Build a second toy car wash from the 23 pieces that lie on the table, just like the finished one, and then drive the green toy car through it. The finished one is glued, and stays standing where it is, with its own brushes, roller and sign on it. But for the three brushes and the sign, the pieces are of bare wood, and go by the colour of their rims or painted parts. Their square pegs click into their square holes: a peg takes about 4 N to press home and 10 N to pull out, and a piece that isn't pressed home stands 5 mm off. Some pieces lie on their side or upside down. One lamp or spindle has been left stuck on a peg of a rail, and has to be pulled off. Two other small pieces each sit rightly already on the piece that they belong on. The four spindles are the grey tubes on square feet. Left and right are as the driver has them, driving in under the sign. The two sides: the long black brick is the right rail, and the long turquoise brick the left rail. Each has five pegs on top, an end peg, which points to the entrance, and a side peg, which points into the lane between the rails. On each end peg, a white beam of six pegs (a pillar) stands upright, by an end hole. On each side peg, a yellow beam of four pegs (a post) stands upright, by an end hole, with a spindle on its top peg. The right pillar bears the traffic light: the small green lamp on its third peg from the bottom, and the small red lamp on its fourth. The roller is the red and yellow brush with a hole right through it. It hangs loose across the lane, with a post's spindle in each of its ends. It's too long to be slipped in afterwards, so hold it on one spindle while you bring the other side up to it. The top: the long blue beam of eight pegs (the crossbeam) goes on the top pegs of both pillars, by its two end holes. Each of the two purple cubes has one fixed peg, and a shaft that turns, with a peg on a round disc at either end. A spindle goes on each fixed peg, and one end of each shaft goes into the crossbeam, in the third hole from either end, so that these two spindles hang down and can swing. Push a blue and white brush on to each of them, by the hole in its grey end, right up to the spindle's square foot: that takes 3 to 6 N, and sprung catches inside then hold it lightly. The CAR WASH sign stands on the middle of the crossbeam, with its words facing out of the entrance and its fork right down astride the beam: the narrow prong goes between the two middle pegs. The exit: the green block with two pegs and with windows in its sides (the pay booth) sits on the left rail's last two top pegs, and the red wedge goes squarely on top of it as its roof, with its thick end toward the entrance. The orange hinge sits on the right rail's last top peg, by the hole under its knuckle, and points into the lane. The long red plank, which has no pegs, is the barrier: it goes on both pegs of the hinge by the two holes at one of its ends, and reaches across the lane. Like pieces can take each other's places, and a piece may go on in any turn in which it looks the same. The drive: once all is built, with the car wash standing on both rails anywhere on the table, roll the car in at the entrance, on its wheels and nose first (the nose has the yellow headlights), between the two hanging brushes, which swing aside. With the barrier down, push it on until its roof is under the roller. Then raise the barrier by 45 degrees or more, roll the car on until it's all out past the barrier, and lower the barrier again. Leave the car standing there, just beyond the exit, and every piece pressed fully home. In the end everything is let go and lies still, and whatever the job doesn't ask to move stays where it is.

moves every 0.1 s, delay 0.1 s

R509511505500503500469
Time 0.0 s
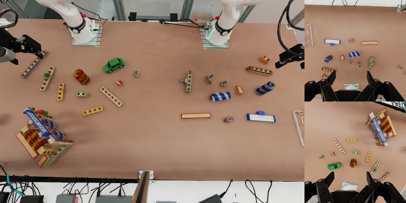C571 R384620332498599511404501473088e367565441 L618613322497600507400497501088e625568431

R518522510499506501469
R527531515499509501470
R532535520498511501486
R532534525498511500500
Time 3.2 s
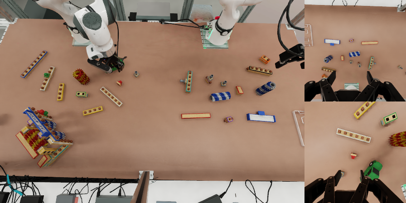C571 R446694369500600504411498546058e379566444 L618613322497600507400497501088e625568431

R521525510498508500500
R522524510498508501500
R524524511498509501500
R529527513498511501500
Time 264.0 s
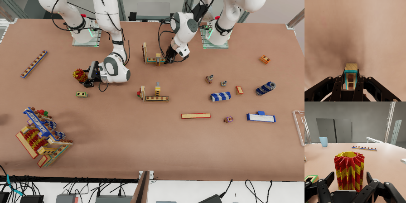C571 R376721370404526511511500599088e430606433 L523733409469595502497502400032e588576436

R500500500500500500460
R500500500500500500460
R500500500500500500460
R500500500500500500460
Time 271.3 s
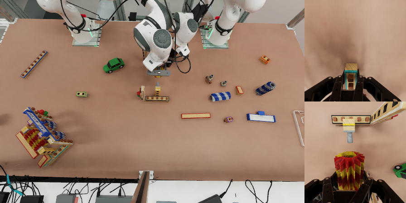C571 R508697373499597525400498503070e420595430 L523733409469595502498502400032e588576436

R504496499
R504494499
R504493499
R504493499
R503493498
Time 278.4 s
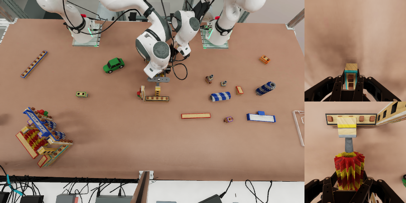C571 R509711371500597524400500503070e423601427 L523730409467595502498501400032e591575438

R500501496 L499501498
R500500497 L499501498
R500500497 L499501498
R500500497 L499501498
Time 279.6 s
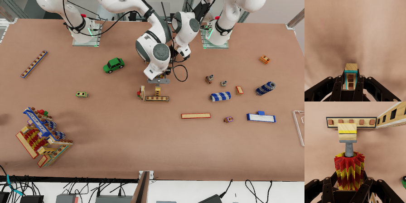C571 R508711368500597524400500503070e423602426 L523730407467595502497501400032e591575437

R500500495 L499501493
R500500494 L499501493
R500500494 L499502493
R501500493 L499502493
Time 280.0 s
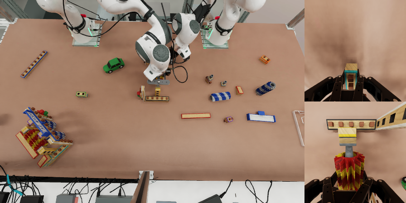C571 R508711367500597524400500503070e424603425 L523730405467595502496501400032e591575436

R501500492 L498502493
R501500491 L498502493
R501500490 L498501493
R501500490 L498501494
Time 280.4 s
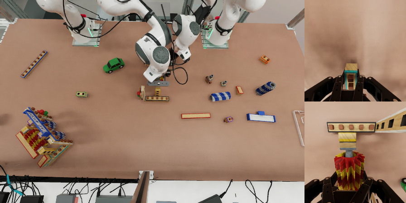C571 R508711364500597524400500503070e424604424 L523731402467595502496501400032e590576435

R501500492 L499501494
R501500495 L499502495
R501500498 L499502496
L498502496
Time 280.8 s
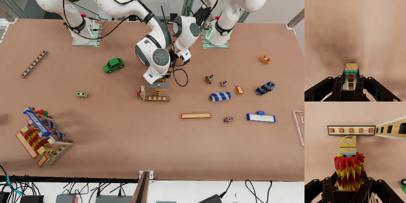C571 R508711362500597524400500503070e424606423 L523731400467595502496501400032e590576435

L498502496
L498502496
L498502497
L499502499
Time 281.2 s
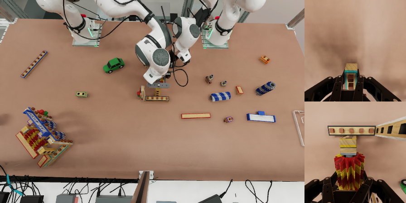C571 R508711362500597524400500503070e424606423 L523731399467595502496501400032e590576434

hold
hold
hold
hold
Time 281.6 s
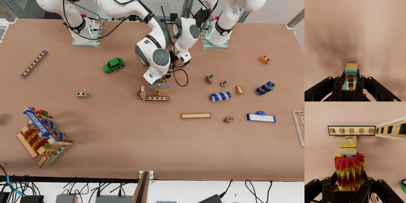C571 R508711362500597524400500503070e424606423 L523732399468595502497501400032e590577433

hold
hold
hold
hold
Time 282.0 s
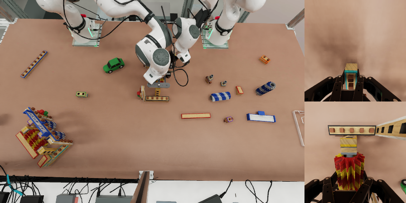C571 R508711363501597524400500502070e424606423 L523732399468595502498502400032e590577433

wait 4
L500500500
L500500499
L500500498
L499500498
L499500498
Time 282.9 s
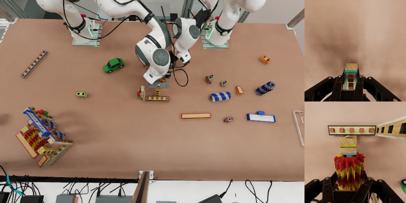C571 R508711363501597524400500503070e424606423 L523732398468595502497502400032e590577433

L499500498
L499500497
L499500497
L500500496
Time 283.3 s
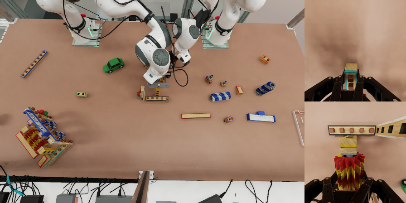C571 R508711363501597524400500503070e424606423 L523732398468595502497502400032e590577433

L500500496
L500501496
L500501496
L499501496
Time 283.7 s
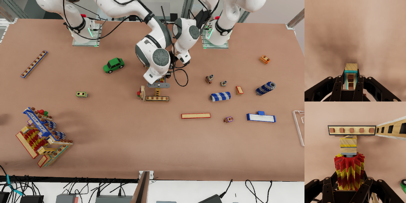C571 R508711363501597524400500503070e424606423 L523732398468595502497502400032e590577433

L499500496
L500500496
L500500495
L500500494
L500500494
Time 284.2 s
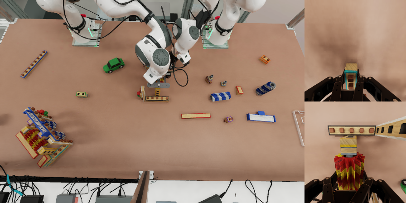C571 R508711363501597524400500502070e424606423 L523732397468595502497502400032e590577433

L500501493
L500501491
L500501489
L500500487
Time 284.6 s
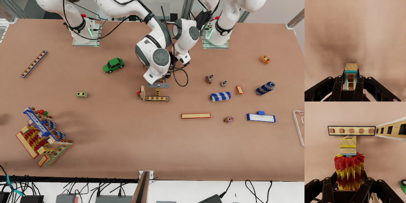C571 R508711362500597524400500502070e424606423 L523732396468595503497502400032e590577432

L500500486
L500500486
R501500502 L499499485
R502500503 L499499483
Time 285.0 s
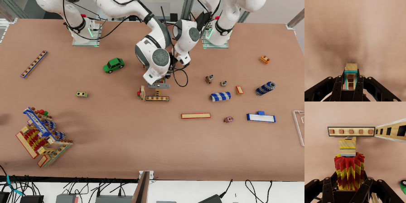C571 R508710362500597524400500503070e424606422 L523732395468595504495502400032e590577432

R502500503 L499499482499497500490
R502500504 L499499481498497500490
R502500505 L499499481498497500490
R502500505 L499499480498496501490
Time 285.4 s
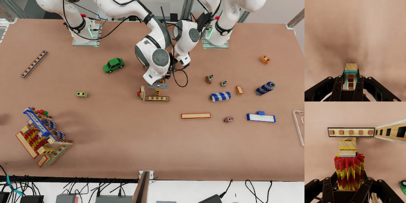C571 R508711361500597523400500503070e424606422 L523732395468595504495503400032e590577432

R502500505 L498499480498496501490
R502500505 L498499479498496501490
R502500505 L498499479498496501490
R502499505 L498500479498496501490
R503499506 L499500480498496501490
R503499506 L499500480498496501490
R503499506 L499501480498496501490
R503499506 L499501480498496501490
R503499506 L499502480498497501490
R503499506 L499502481498497501490
R503499506 L499502481498497501490
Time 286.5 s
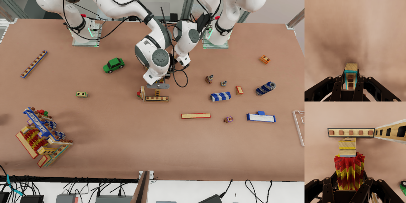C571 R508711361500597523400500503070e424606422 L523732394468595504495503400032e590578431

R503499506 L499502481498497501490
R503499506 L499502481498497501490
R503499506 L500501482498497501490
R502499506 L500501482498497501490
R502499506 L500501482498497501490
R502499506 L500501482498497501490
R502499506 L500501482498497501490
R502499506 L500501482498497501490
R502499506 L500501482498497501490
R502499506 L500500486498497501490
R502499507 L500499490498497501490
R502499506 L500498494498497501490
R502499506 L500497497498497501490
R502499506 L501496501498497501490
R502499505 L501495504498497501490
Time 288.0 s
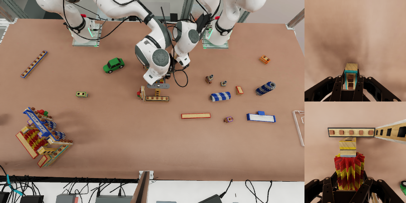C571 R508711362500597524400500502070e424606422 L522733395468595505496504400032e589578431

R501499503 L502495501497497500490
L504494501497498500490
R499499499 L505493501496498500490
R498499498 L505493502496497500490
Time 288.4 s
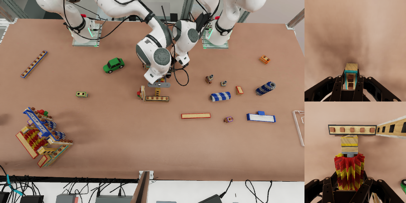C571 R509711363500597524400499502070e424606423 L522733397468595505496504400032e589578431

R498499498 L505493503497497500490
R498499497 L506494504497498500490
R497499497 L507494504497498500490
R497499497 L507495505497498500490
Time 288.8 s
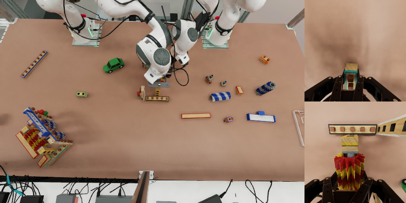C571 R509711363501597525400500503070e424606423 L521733398468595505497504400032e589578431

R497499496 L507495505496499500490
R497499497 L507495504496500500490
R498499498 L508495502496500500490
L508495501497500500490
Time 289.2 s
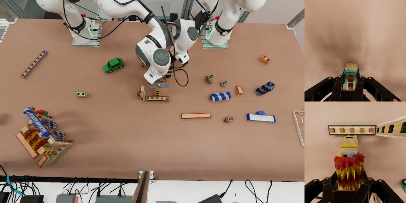C571 R509711363500597524400500503070e424606423 L521733399467594504498504400032e589578432

L509496500497500500490
L509495500497500500490
L508495501
L505495501
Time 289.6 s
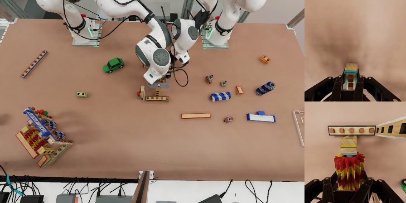C571 R509711362500597524400500503070e424606423 L522733399468595503498502400032e589577432

L503495501
L501496501
L500498501
hold
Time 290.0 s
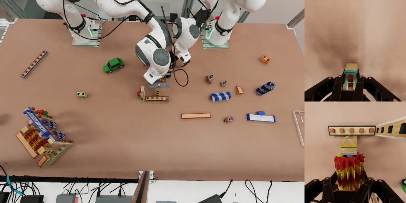C571 R509710362501597524400500503070e424606423 L523731399467595502498501400032e590577433

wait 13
L499502498
L499502497
L499502496
L498501496
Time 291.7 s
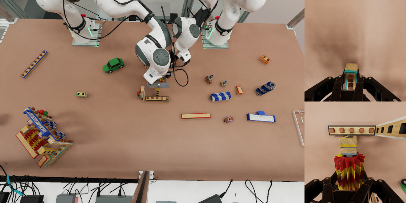C571 R508710363500597524400500503070e424606423 L524731399468595502498501400032e590576433

L498501496
L497500496
L497500496
L496500495
L496500495
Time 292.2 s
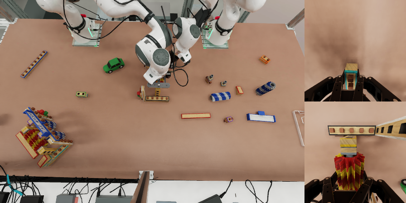C571 R508710363500597524400500503070e424606423 L524732399468595501499501400032e590576433

L496500495
L496500496
L496501496
L495501496
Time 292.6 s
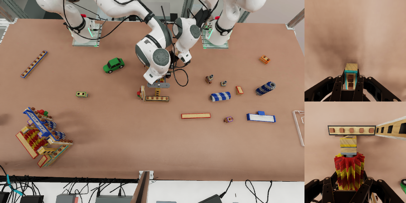C571 R508710363500597524400500503070e424606423 L524731398468595501499501400032e590577433

L495501496
L495501496
L495501496
L496501496
L496501496
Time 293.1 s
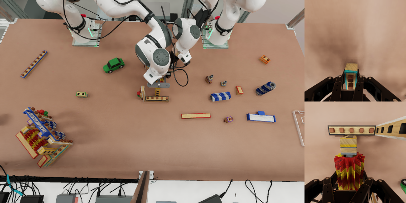C571 R508710363500597524400500503070e424606423 L524731397467595501498501400032e590577433

L497501496
L498501496
L498500495
L498500493
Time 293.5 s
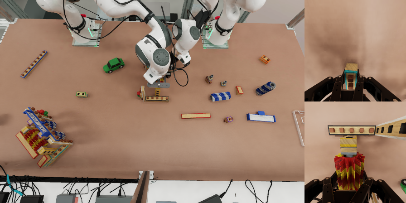C571 R508710363500597524400500503070e424606423 L523732396467595502497501400032e590577432

L498499491
L498499490
L497499489
L497498488
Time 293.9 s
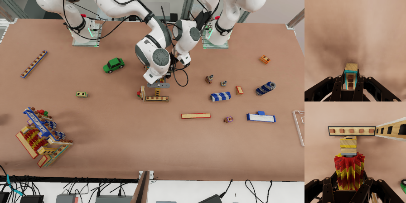C571 R508710362501597524400500503070e424606423 L524732395468595502496501400032e590577432

R500501502 L497498487
R501501503 L497498486
R501501503 L497498486500497500490
R501501504 L497498485500497500490
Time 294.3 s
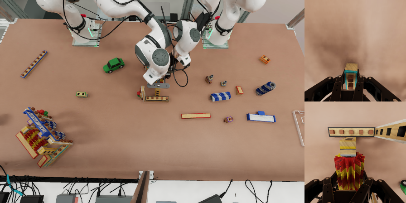C571 R508710361501597523400500503070e424606422 L524732394468595503495501400032e590577432

R502501504 L497498485500496500490
R502500504 L496498484500496500490
R502500505 L496498484500496500490
R502500505 L496498483500496500490
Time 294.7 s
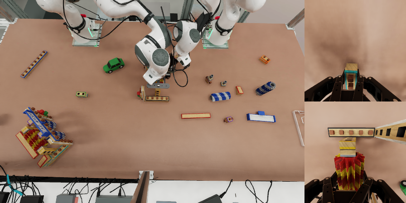C571 R508710361500597523400500503070e424606422 L524732394468595503494502400032e590577432

R502500505 L496499484500495500490
R503500506 L497499484500495501490
R503500506 L497500484500495501490
R503500506 L497500484499495501490
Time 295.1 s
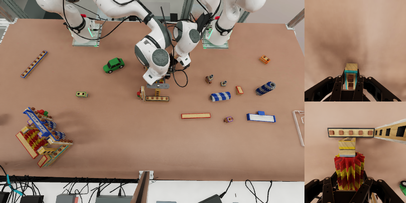C571 R508711361500597523400500503070e424606422 L523732394468595504494502400032e590577432

R503500506 L497500484499495501490
R503500506 L497501484499495501490
R503500506 L497501484499495501490
R503500506 L497502484499495501490
R503500506 L497502484499495501490
R503500506 L498502485499495501490
R503500506 L498502485499495501490
R503500506 L498502485499495501490
R503500506 L498502485499495501490
R503500506 L498502485499495501490
R503500506 L498502485499495501490
R503500506 L498502485499495501490
R503500506 L498502485499495501490
R503500506 L498502485499495501490
R503500506 L498501489499495501490
R503500506 L498500492499495501490
R503500506 L499499496499495501490
R503499506 L499498499499496500490
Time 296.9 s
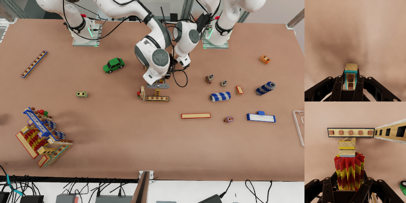C571 R508711361500597523400500502070e424606422 L523733394468595504495502400032e589578431

R503499505 L500496502499496500490
R503499504 L500495504498496500490
R502499503 L501495503498496500490
R501499502 L502494504498496500490
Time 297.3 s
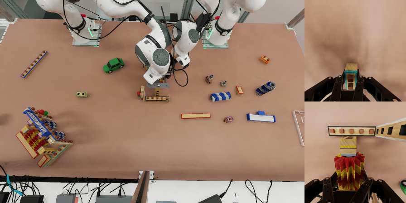C571 R508711363500597524400500502070e424606423 L522733396468595504495503400032e589578432

L503494505498496500490
R499499498 L504494505498496500490
R499499497 L504494505498497500490
R498499497 L505495506
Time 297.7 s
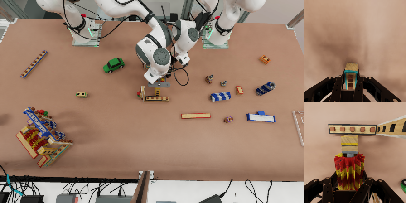C571 R509711363500597524400500502070e424606423 L522733397468595504496503400032e589578432

R498499496 L506495506
R498499496 L506496507
R498500496 L507496506
R498500496 L507496505
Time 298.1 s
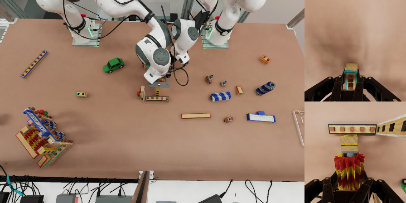C571 R509710363501597525400500503070e424606423 L521733398467595503497503400032e589578432

R499501498 L507496503
L507496502
L507496502
L506496503
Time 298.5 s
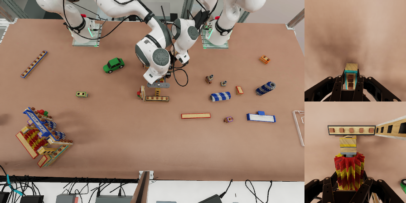C571 R508710363501597524400500503070e424606423 L522733399468595502498502400032e589577432

L505496502
L504496501
L503496500
L501496499
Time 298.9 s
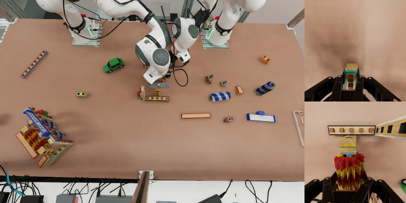C571 R508710363501597524400500503070e424606423 L523732399468595502498501400032e589577433

L499497499
L498498500
L498500501
L498501501
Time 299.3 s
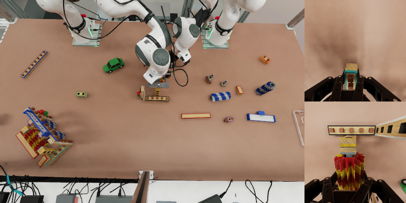C571 R508710363501597524400500503070e424606423 L523731399468595501498500400032e590576433

L498501501
L499501501
L499501501
L499501501
L499501501
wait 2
L499501498
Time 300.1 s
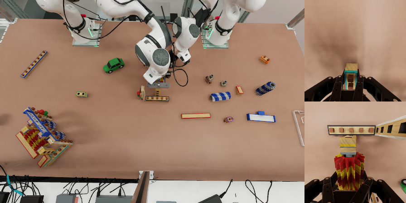C571 R508710363500597524400500503070e424606423 L523731399468595502498501400032e590576433

L499501497
L499501496
L499501496
L499501495
L499501495
L499501495
L498501494
L498501494
L498501494
L497501494
L497501494
L497501494
L497501494
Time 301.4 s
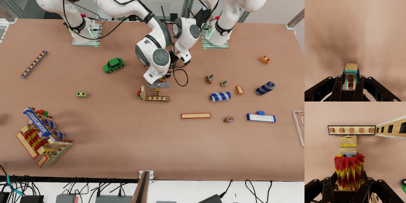C571 R508711363501597524400500503070e424606423 L524731398468595502498501400032e590576433

L497501494
L497502495
L498502496
L498502496
